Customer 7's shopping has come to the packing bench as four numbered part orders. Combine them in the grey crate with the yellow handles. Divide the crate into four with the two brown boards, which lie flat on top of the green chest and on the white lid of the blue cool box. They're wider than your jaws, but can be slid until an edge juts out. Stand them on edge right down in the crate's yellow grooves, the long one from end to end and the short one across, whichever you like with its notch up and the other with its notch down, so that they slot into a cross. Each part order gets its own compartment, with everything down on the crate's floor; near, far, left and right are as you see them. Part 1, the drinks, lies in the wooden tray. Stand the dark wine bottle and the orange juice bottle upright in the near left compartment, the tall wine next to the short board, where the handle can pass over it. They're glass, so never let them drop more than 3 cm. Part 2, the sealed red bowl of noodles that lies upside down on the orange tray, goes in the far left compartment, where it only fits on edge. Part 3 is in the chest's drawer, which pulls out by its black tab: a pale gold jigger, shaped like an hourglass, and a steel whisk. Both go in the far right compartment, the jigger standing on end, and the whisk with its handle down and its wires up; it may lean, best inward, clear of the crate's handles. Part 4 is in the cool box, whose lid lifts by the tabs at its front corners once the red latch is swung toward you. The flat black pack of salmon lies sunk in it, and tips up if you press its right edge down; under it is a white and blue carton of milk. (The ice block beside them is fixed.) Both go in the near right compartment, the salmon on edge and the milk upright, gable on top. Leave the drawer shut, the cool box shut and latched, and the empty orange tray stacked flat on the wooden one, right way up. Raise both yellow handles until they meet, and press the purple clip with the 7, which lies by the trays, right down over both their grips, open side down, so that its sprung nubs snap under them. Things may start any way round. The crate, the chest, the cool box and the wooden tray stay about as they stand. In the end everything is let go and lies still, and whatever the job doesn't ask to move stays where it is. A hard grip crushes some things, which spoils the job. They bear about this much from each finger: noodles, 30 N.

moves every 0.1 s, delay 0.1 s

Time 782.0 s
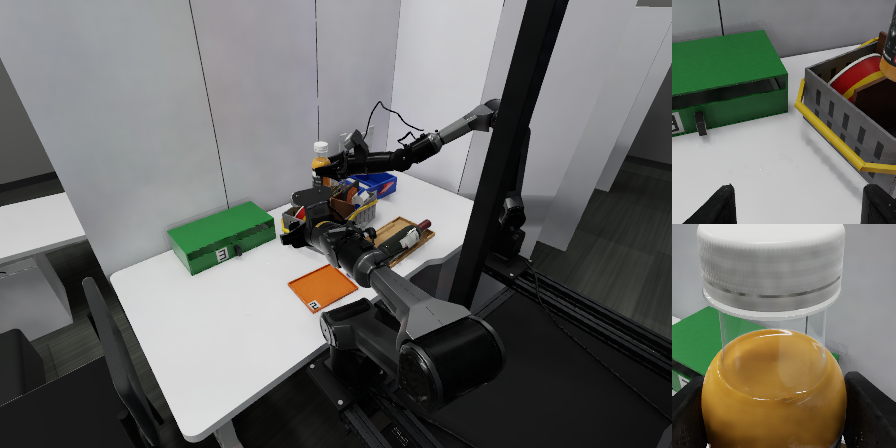C533 R489595470404518521522501598052 L484604409464541584591499540049

hold
R499516501
R498531502
R497544502
R498555502
R499543502
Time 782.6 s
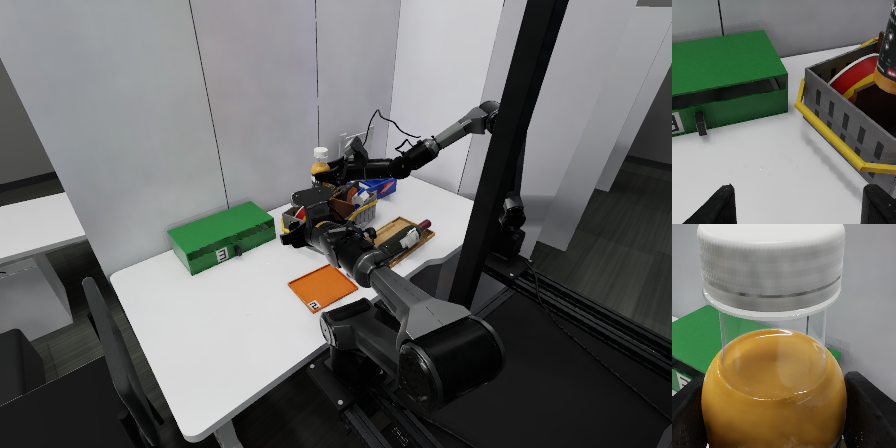C533 R489601470404516521521501598052 L484604409464541584591499540049

R500541502
R499541502
R500533503
R501538502
R501539502
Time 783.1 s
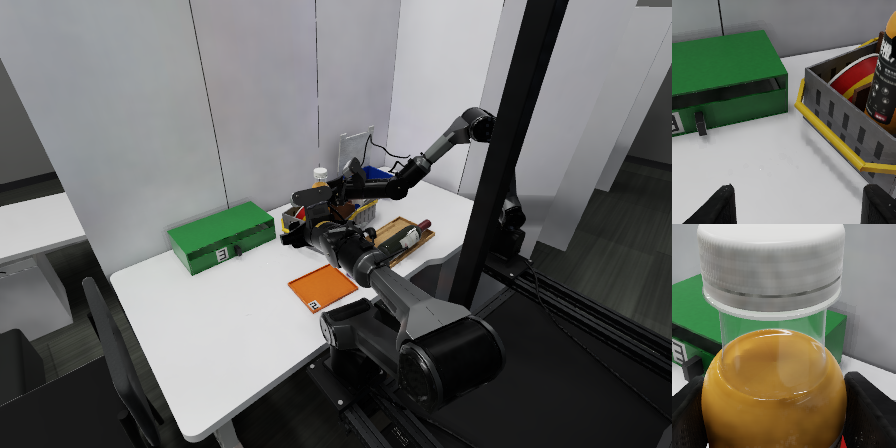C533 R489615470404517521521500598052 L484604409464541584591499540049

R501536502
R502535502
R502531502
R503527503
R503524502
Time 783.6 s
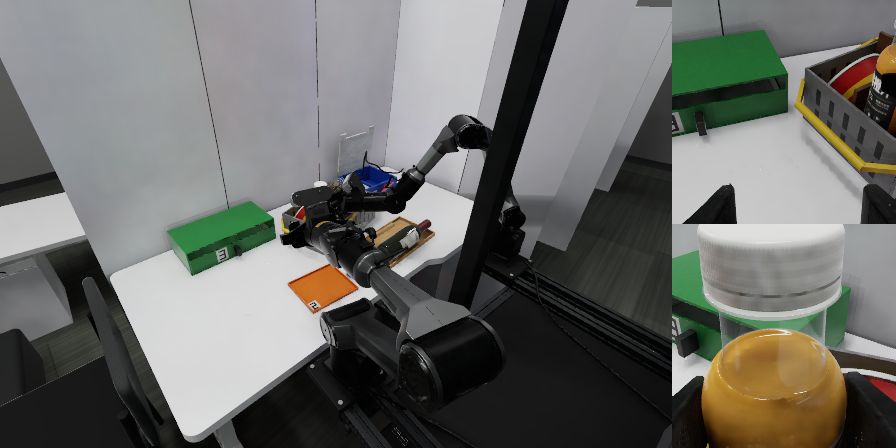C533 R488625470404517521521500598052 L484604409464541584591499540049

R503521502
R503520502
R503520502
R503520502
R503520502
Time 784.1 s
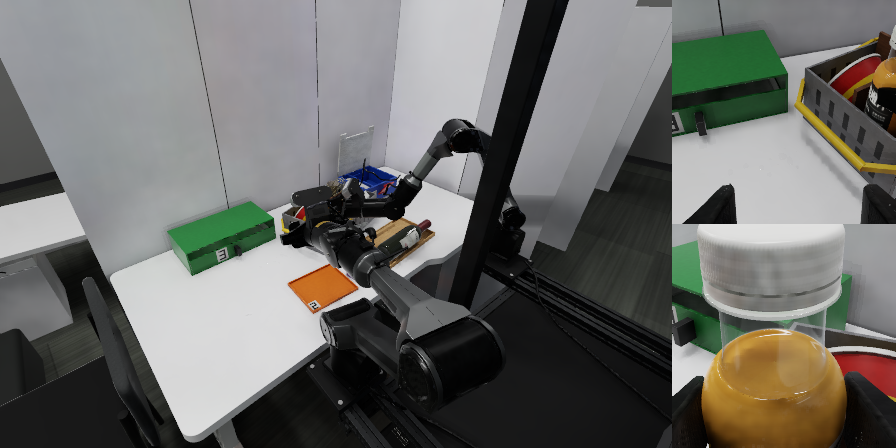C533 R488630470404516521522500598052 L484604409464541584591499540049

R504517502
R504514502
R504511502
R504510502
R504511502
